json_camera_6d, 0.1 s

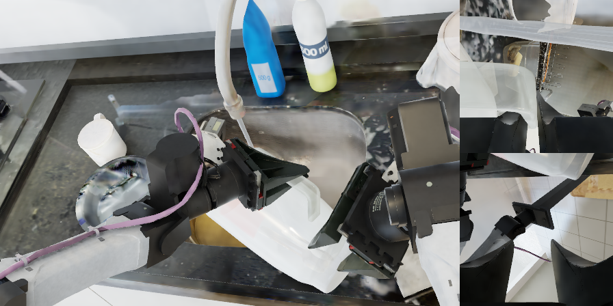R 127 120 662, -32 25 91, 79 60 11, 44. L 102 27 806, 85 -37 37, 1 -69 -72, 8. Camera 847, -29 -57 -77
{"right": {"position": [0.127, 0.120, 0.662], "rotation": [0.525, -0.756, 0.391, 0.788, 0.605, 0.112], "gripper": 0.044}, "left": {"position": [0.102, 0.027, 0.806], "rotation": [-0.519, -0.622, 0.586, 0.015, -0.692, -0.721], "gripper": 0.008}}

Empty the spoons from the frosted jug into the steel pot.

{"right": {"position": [0.127, 0.120, 0.662], "rotation": [0.523, -0.757, 0.391, 0.789, 0.604, 0.113], "gripper": 0.045}, "left": {"position": [0.093, 0.002, 0.819], "rotation": [-0.558, -0.465, 0.687, -0.090, -0.789, -0.607], "gripper": 0.000}}
